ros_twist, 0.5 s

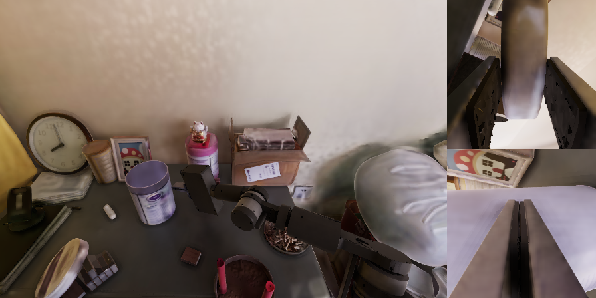R 626 158 101, 46 82 -34, -17 -29 -94, 0. L 311 420 33, 97 -15 20, -9 53 84, 24. Base. Camera 145 0 583, 83 0 -56, 0 -100 0

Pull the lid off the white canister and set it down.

right_twist: {linear: {x: 0.000, y: 0.000, z: 0.000}, angular: {x: 0.00, y: 0.00, z: 0.00}}
right_gripper: {position: 0.000}
left_twist: {linear: {x: 0.003, y: 0.004, z: 0.015}, angular: {x: 0.00, y: 0.00, z: 0.01}}
left_gripper: {position: 0.000}
cmd_vel: {linear: {x: 0.000, y: 0.000}, angular: {z: 0.000}}
